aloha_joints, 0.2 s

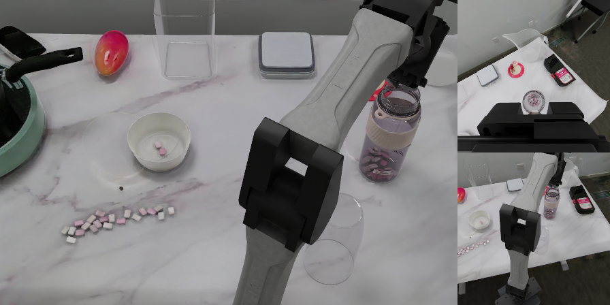R joints -52 107 117 -61 1 0, 274 -356 246, 37 -50 -78, -79 -61 1, 12. Camera -285 103 941, 59 -19 -79, -31 -95 0
[-0.911, 1.876, 2.044, -1.065, 0.010, 0.002, 0.16]

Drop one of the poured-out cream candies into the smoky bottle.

[-0.909, 1.864, 2.037, -1.062, 0.007, 0.003, 0.00]
